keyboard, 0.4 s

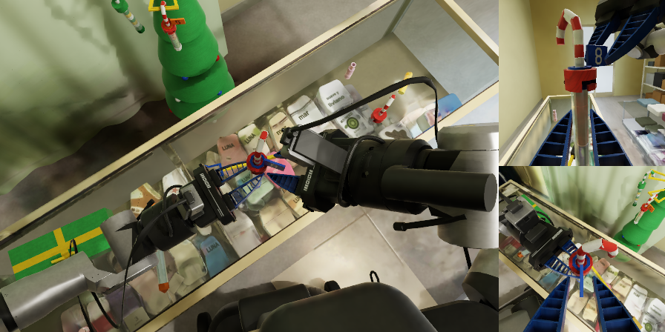R 49 567 148, -66 71 25, 34 -2 94, 30. L 10 645 159, 86 -18 48, 49 0 -87, 22. Camera 910, 0 97 25, 100 0 0

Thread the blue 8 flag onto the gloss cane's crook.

R> d8 r17 s4 z15 L> x22
